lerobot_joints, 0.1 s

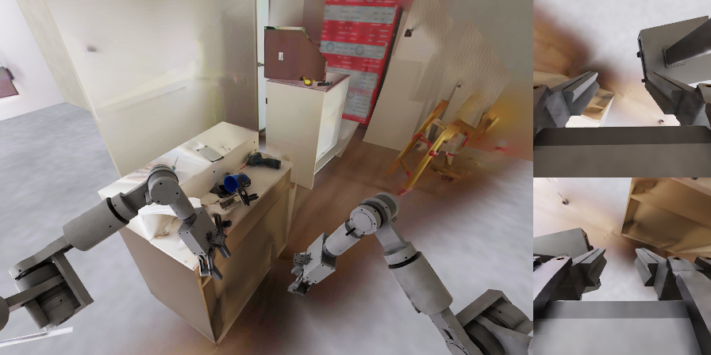R joints 130 -90 -100 -88 27 103 -37, 521 -85 200, 17 34 -93, 96 -25 8, 42. L joints 39 84 -53 -79 -54 94 40, 558 131 216, -6 -33 -94, -98 20 0, 65. Torso joints 117. Base. Camera 103 1 899, 80 0 -60, 0 -100 0
{"right_j1.pos": 129.8, "right_j2.pos": -90.4, "right_j3.pos": -99.6, "right_j4.pos": -87.9, "right_j5.pos": 26.6, "right_j6.pos": 102.6, "right_j7.pos": -37.1, "right_grip.pos": 56, "left_j1.pos": 38.9, "left_j2.pos": 83.7, "left_j3.pos": -53.2, "left_j4.pos": -78.8, "left_j5.pos": -53.7, "left_j6.pos": 94.3, "left_j7.pos": 39.6, "left_grip.pos": 87, "t1.pos": 117.0, "forward.pos": 0.0, "left.pos": 0.0, "turn_left.pos": 0.0}

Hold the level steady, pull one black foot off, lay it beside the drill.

{"right_j1.pos": 129.8, "right_j2.pos": -90.4, "right_j3.pos": -99.5, "right_j4.pos": -87.8, "right_j5.pos": 26.6, "right_j6.pos": 102.6, "right_j7.pos": -37.1, "right_grip.pos": 55, "left_j1.pos": 38.9, "left_j2.pos": 83.7, "left_j3.pos": -53.2, "left_j4.pos": -78.8, "left_j5.pos": -53.7, "left_j6.pos": 94.3, "left_j7.pos": 39.6, "left_grip.pos": 88, "t1.pos": 117.0, "forward.pos": 8.5, "left.pos": -5.5, "turn_left.pos": 0.5}
